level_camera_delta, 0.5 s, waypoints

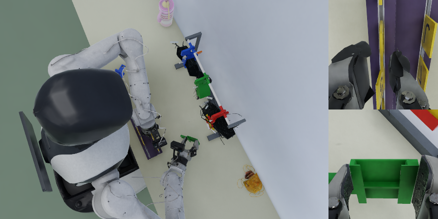R 156 1234 154, 44 14 89, 84 -42 -35, 60. L -60 1229 182, 11 97 -23, -90 0 -43, 16. Camera 1330, 1 97 25, 100 -1 0

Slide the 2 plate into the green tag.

R500500500500500500459 L500515500500500500496
